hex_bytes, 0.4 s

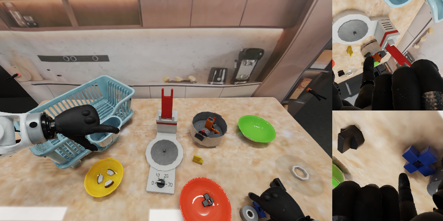R 342 595 95, 0 100 -1, 14 -1 -99, 63, tips -26 -115 192, -20 -186 191, -10 -141 106, 3 -138 95, 18 -131 88. L -213 387 263, 30 95 -3, 72 -21 66, 64, tips -26 116 187, -20 195 186, -14 141 92, 4 140 85, 17 139 82. Camera 615, 0 71 70, 100 0 0

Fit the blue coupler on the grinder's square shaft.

8027FA84180080080048E8008008008008008008008008008008008008008008008008008008008008004D3800800800800800800800800800800800800800800800
